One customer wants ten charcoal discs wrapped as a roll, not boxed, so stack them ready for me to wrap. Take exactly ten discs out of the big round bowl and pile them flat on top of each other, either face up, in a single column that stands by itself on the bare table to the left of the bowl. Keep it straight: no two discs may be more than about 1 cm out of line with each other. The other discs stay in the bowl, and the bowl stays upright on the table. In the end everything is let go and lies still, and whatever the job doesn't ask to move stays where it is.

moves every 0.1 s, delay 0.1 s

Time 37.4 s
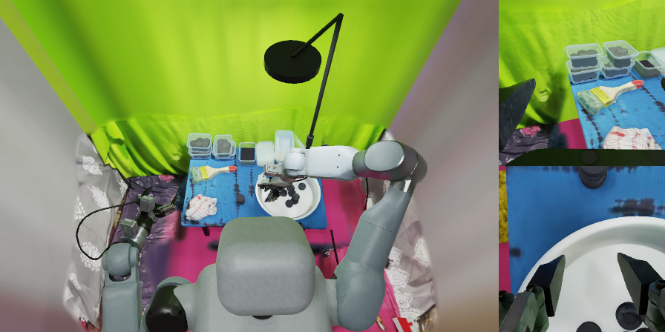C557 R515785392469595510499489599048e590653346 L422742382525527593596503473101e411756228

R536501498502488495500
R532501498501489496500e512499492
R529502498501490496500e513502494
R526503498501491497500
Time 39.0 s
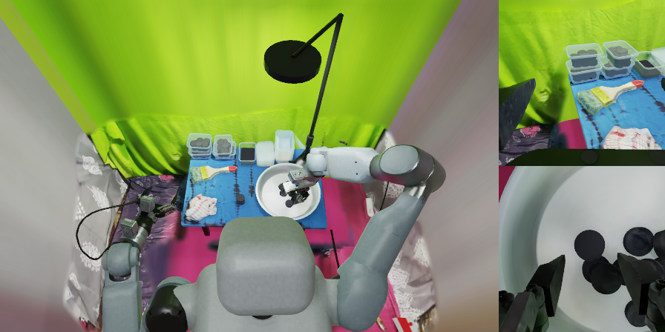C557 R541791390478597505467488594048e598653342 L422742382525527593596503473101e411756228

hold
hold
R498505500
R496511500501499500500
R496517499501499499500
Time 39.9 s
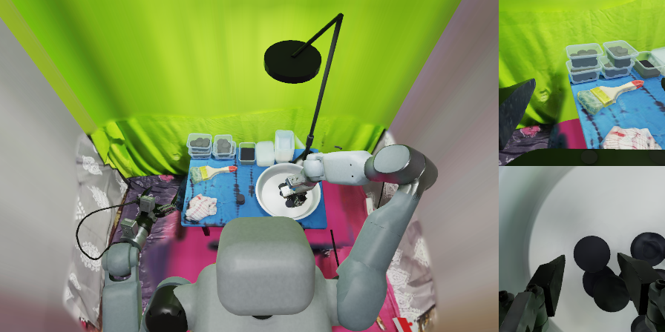C557 R539799390478597506466486593048e596657346 L422742382525527593596503473101e411756228

R497509501e502510504
R498505500500500500478e503507502
R498502500500500501478
R499500500500500500485
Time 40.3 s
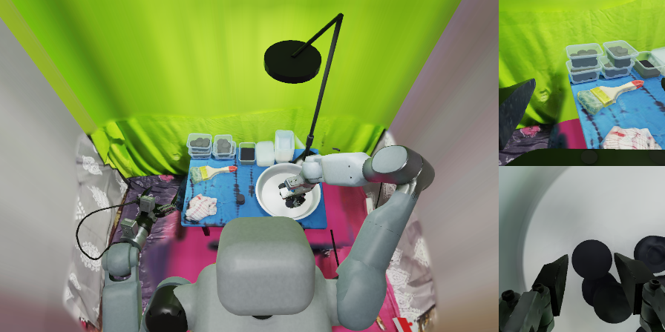C557 R539801390478597506466486593035e596660347 L422742382525527593596503473101e411756228

R500500501500500500493
R500500501500500500493
R499500500500500500493
R500495499
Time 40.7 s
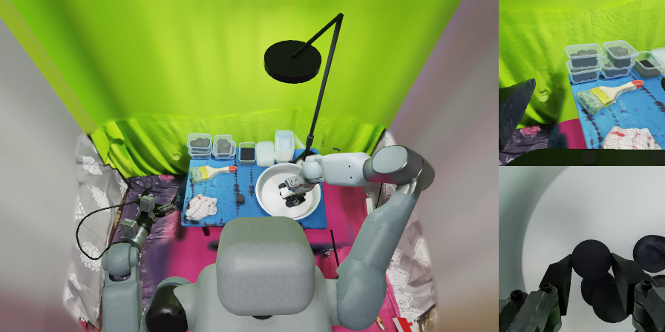C557 R539801390478597507466486593035e596659346 L422742382525527593596503473101e411756228

R501490500
R501483500
R500478500
R500476500
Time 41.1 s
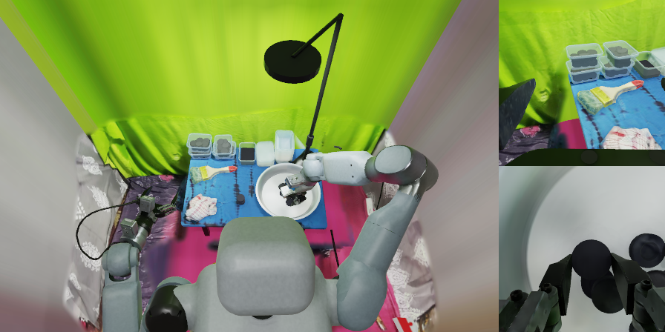C557 R539795390478597506466486593035e597657344 L422742382525527593596503473101e411756228

R500476501
R500486501e507496493
R499494500e506501497
hold
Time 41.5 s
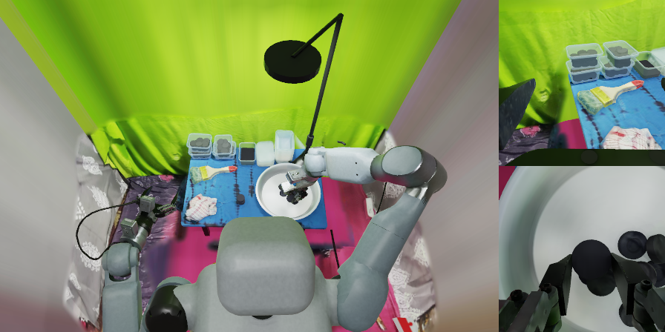C557 R539789390478597507466486593035e599653342 L422742382525527593596503473101e411756228

hold
hold
hold
R492497501500502501490
R483494502500503502490
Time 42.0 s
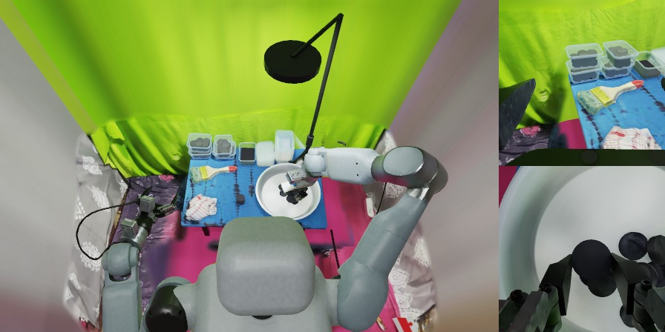C557 R538789390478597507468486594034e599654342 L422742382525527593596503473101e411756228

R471493503499507505490
R464493504498511508490
R471495503498509507490
R471497505499509506490e505515505
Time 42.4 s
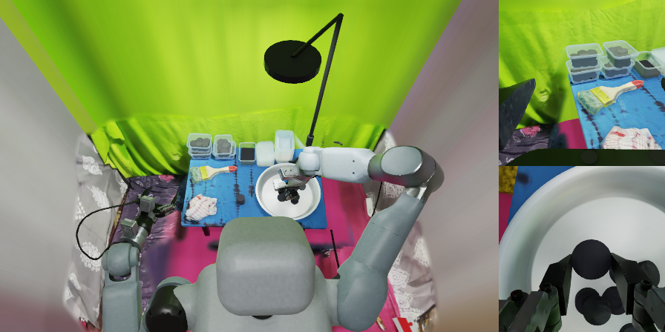C557 R526786391471595507480487597034e599656343 L422742382525527593596503473101e411756228

R467498506498512507490e506519506
R468498503498510507490
R469498504499509507490
R465499505498511508490
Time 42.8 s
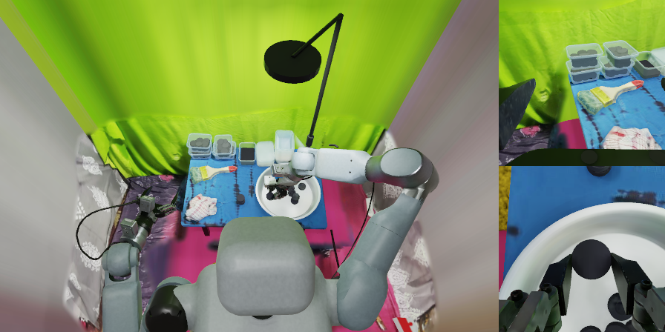C557 R514785393463592510496488599034e600662345 L422742382525527593596503473101e411756228

R469501503498510507490
R470502503498510507490
R466502504498511508490
R469503503498509506490
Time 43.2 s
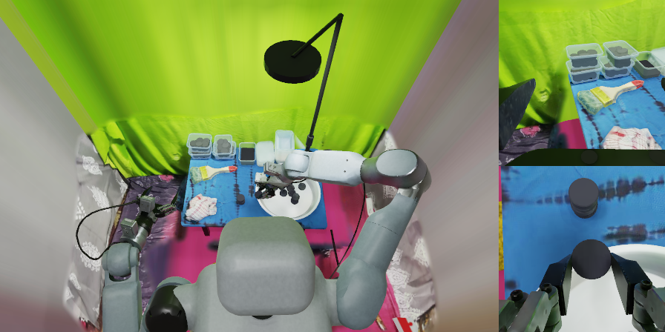C557 R501785394455588514513491599034e599667348 L422742382525527593596503473101e411756228

R473504502499507505490
R476504503499506504490
R479505502499505504490
R483504503499505503490
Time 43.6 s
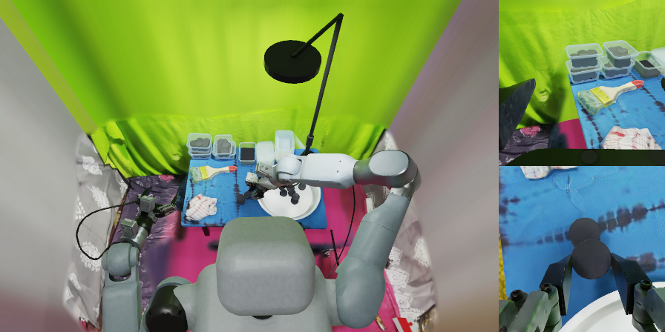C557 R491787395451586516522494597034e596672351 L422742382525527593596503473101e411756228

R487503503499504502490
R491501502
R495503502
R496506502
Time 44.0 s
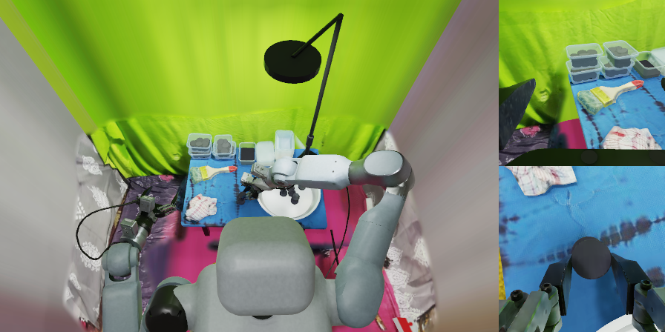C557 R487788395450585517525496597034e594675353 L422742382525527593596503473101e411756228

R496507501
R495506501e491498504
R495506502e491497504
R498506503
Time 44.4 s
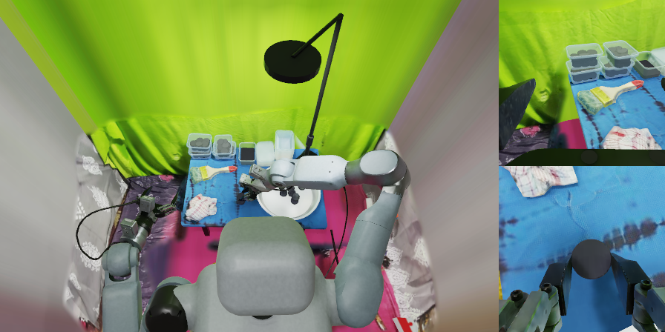C557 R485791395450585517525496597034e592675354 L422742382525527593596503473101e411756228

R500503503501501500515
R500501501501501500515
R500500500500500500512
hold
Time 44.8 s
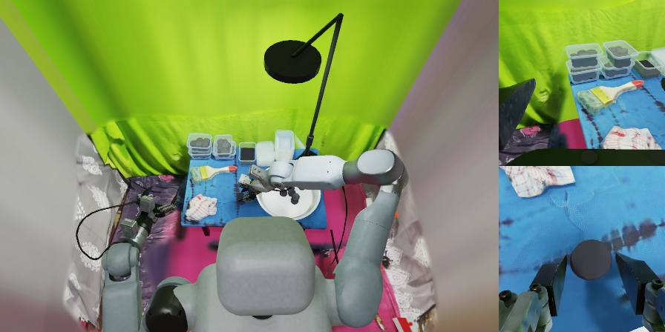C557 R485791395450585518526495597047e591675355 L422742382525527593596503473101e411756228

hold
hold
hold
R506494499
R513487498
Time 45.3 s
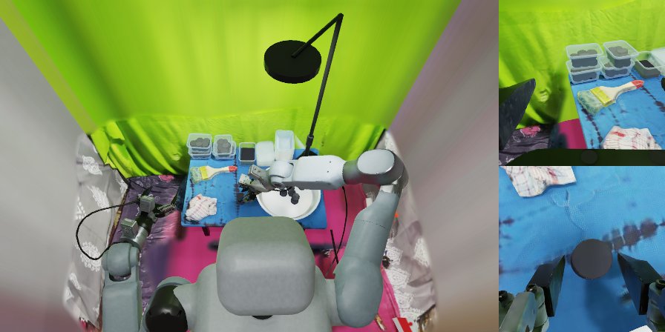C557 R486791396450585518526495596048e593674354 L422742382525527593596503473101e411756228

R525487497500505499500
R533491497500510497500
R532494494499510497500
R531495494499510497500
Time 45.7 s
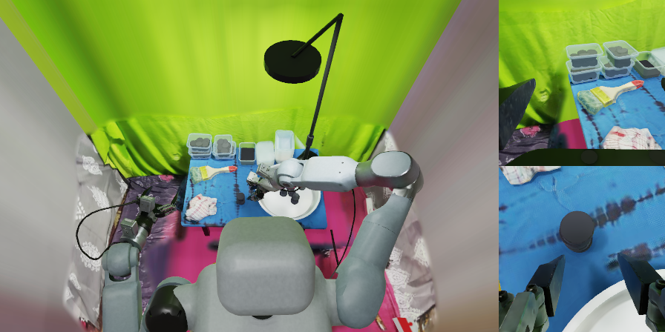C557 R497787396455586523536494593048e601671348 L422742382525527593596503473101e411756228

R535497496500512497500
R535499495500512497500
R535500494499511497500e514489485
R535500495499512496500e511487485
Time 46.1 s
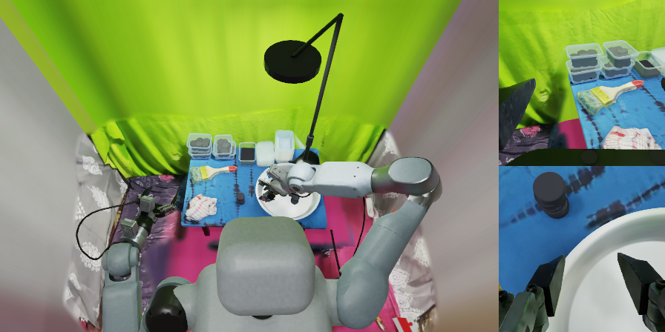C557 R511786395463588529551493586048e609669342 L422742382525527593596503473101e411756228

R536500498500512496500
R535501496500512496500
R536502496500512496500
R534502496499511497500e509491487
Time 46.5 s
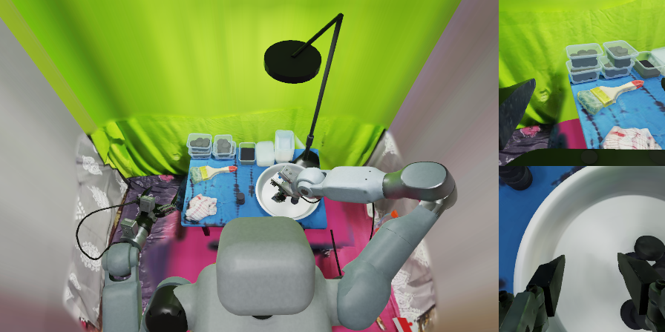C557 R526786396475590536566489575048e614666336 L422742382525527593596503473101e411756228

R533503496499511497500e506490489
R531502498500511497500
R525502497500509498500
R519502498500507498500
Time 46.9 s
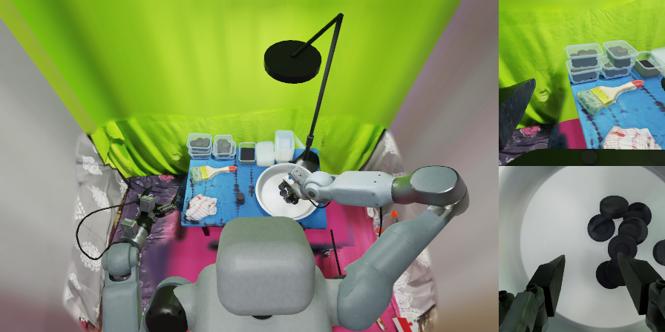C557 R538788395484591538576487564048e617663332 L422742382525527593596503473101e411756228

R514501498500505498500e497490498
R511501498e495488499
R511501499500501499500
R509502499
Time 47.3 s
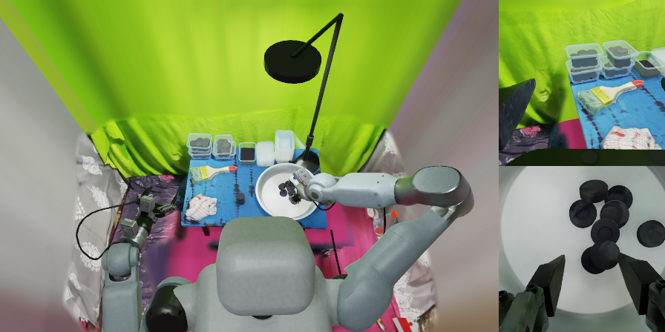C557 R543788395487591539578485560048e617661331 L422742382525527593596503473101e411756228

R507501500500501500500
R507501500e497493499
R508501500500502500500e495491500
R509501500
